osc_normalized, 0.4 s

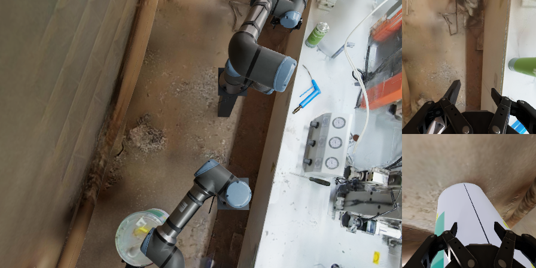R -557 -680 -413, 13 67 -73, -84 46 27, 88. L 245 543 137, 0 0 -100, 97 -22 0, 87. Camera -165 -284 1435, 0 20 -98, 100 2 0

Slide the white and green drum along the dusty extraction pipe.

[0.020, 0.024, 0.004, 0.008, -0.006, 0.015, -1.00, 0.000, 0.000, 0.000, 0.000, 0.000, 0.000, -1.00]
